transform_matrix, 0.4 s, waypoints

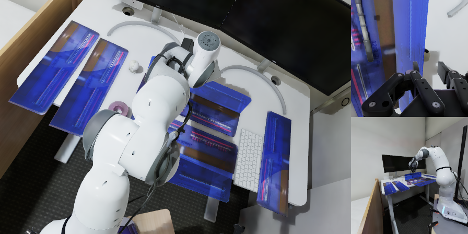R 630 -463 144, 31 -32 -89, 82 -38 42, 38. Camera -10 -4 994, 42 -31 -85, -14 -95 28
matrix: 0.474 0.823 0.313 0.630 0.869 -0.379 -0.319 -0.463 -0.144 0.423 -0.894 0.144; gripper: 0.038

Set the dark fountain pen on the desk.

matrix: 0.432 0.886 0.170 0.566 0.900 -0.413 -0.138 -0.430 -0.052 0.212 -0.976 0.156
